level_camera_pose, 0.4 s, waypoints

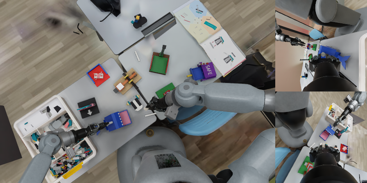R 53 980 59, -49 86 -11, -78 -38 50, 16. L -167 1037 -29, 78 55 30, -40 81 -43, 25. Camera 1165, 0 99 15, 100 0 0
R513745265451586489422462550016 L458759243578555530460581457025

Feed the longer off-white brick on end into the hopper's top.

R520744269460592501411461525000 L458759243578555531460581457015
